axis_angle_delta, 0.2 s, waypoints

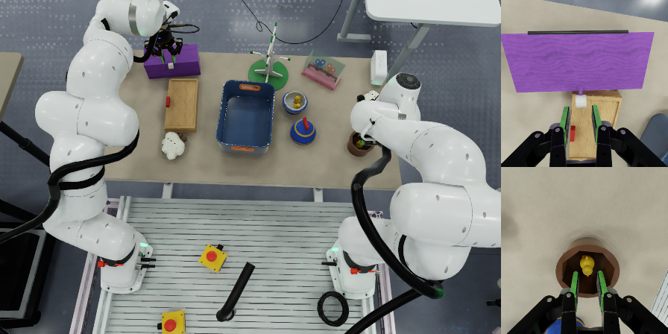R 398 -441 68, -1 0 -100, -100 -3 1, 30. L 679 298 132, 0 0 -100, 13 -99 0, 36. Camera -184 -23 1149, 39 0 -92, 3 -100 2

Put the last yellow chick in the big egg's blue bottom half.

right position: 0.2 0.0 -1.9; rotation: -0.51 -0.82 -0.27 0.2; gripper: 3.0
left position: 0.0 0.0 0.0; gripper: 3.5
